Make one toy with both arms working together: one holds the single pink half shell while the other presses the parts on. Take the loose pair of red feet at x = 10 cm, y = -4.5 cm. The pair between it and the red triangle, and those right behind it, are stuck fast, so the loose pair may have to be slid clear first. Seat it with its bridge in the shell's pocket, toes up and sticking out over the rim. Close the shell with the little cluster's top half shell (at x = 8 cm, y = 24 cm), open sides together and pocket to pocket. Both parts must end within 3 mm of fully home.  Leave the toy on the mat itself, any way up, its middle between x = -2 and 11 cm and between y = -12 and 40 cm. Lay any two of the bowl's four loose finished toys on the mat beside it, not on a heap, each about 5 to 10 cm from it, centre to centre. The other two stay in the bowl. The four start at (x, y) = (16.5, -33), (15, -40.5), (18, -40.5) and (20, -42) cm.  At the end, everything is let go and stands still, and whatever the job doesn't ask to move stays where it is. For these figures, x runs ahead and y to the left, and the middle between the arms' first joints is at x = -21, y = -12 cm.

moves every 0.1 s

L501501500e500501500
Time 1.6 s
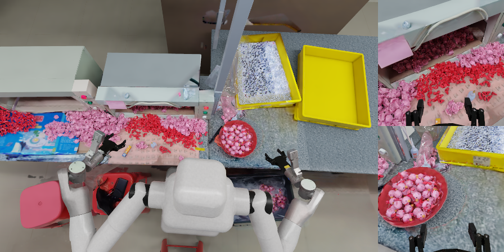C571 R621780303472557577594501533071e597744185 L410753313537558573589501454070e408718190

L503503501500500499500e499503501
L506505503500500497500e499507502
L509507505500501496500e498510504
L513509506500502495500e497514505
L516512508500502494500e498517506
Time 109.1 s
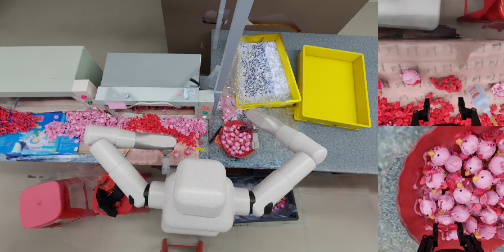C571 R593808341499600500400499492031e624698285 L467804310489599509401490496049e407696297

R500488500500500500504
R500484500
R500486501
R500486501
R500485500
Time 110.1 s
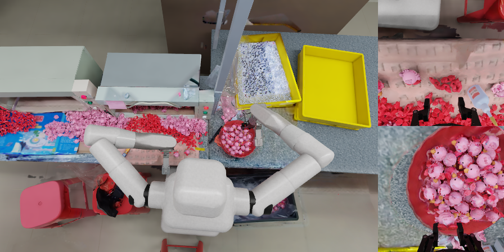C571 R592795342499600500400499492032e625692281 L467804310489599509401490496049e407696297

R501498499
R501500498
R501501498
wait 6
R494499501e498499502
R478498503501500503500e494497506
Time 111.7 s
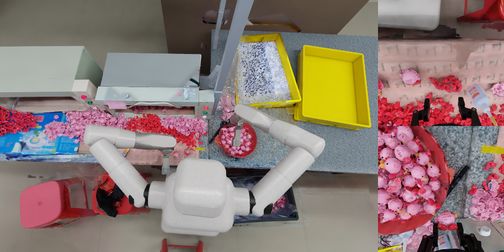C571 R553791342478597505403478498032e615687291 L467804310489599509401490496049e407696297

R406490476498503512500e465487523
R411492469497505510500e461487522
R419495461496506508500e459487519
R432500455496507504500e457487517
R446504452495508501500e456488514
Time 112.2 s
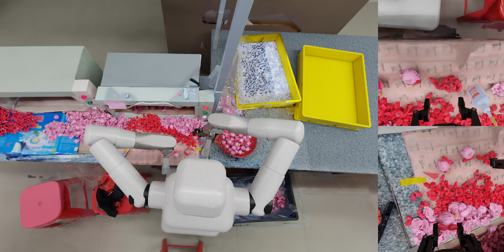C571 R512789326464593503408464516032e596681301 L467804310489599509401490496049e407696297

R459508450495507498500e457489511
R474511453496507495500e459491508
R485513456496507493500e462493505
R494513462498506492500e466494503
R499511469499504493500e472495502
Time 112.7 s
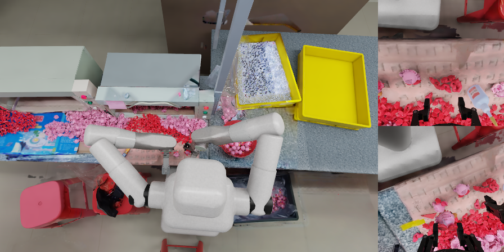C571 R503795305474597501409475533032e578677305 L467804310489599509401490496049e407696297

R501507477499502494500e480497500
R501504488500501497500e488498500
R499501495e495499500
hold
hold
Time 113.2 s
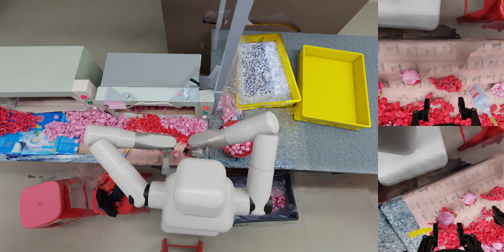C571 R503796300478598501408479534032e574677305 L467804310489599509401490496049e407696297

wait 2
R499506501
R499512500
R500516500
R500516500e507525508
R500513500e511527508
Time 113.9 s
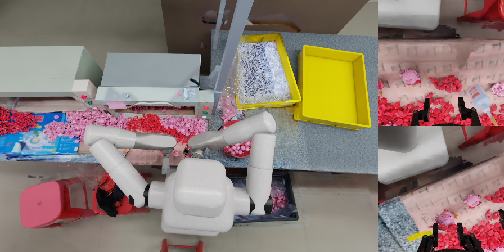C571 R503802300478598502408479533032e573682307 L467804310489599509401490496049e407696297

R499512497
R499514499
R500515501
R500516500e505524505
R500515500e508527505
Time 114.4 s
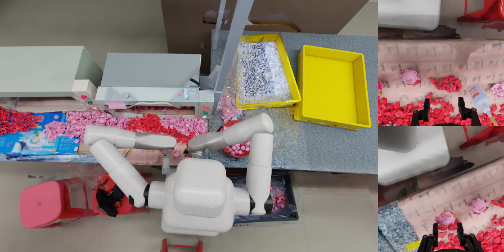C571 R503809300478598501408479533032e575691309 L467804310489599509401490496049e407696297

R499510497
R500508499
R500509501
R500507501e506516501
R500503500e507514501
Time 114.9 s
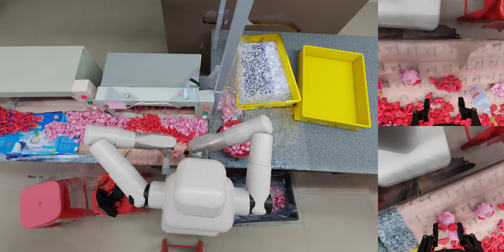C571 R503813300478598501408479533032e577697310 L467804310489599509401490496049e407696297

hold
R499500501501501499515
R500500501501501499515
R499500499500500500511
hold
